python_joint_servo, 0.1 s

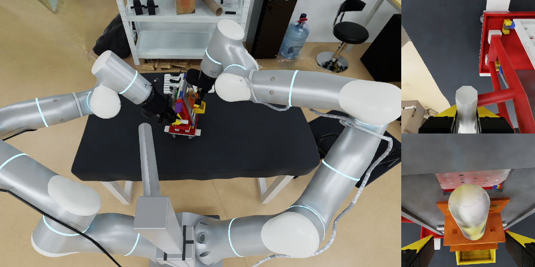R joints 25 -40 9 106 -35 35 -24, 575 -35 199, 2 31 -95, 99 -13 -2, 76. L joints 40 -34 -52 123 43 42 -126, 447 46 200, -8 -64 -77, 99 -12 0, 16. Camera -115 -42 965, 55 -1 -84, 1 -100 2
right.servo_j([0.442, -0.694, 0.161, 1.849, -0.615, 0.603, -0.423])
right.gripper.move(0.076)
left.servo_j([0.704, -0.588, -0.902, 2.150, 0.755, 0.728, -2.193])
left.gripper.move(0.016)

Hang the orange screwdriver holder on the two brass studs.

right.servo_j([0.458, -0.657, 0.188, 1.814, -0.589, 0.546, -0.438])
right.gripper.move(0.075)
left.gripper.move(0.000)
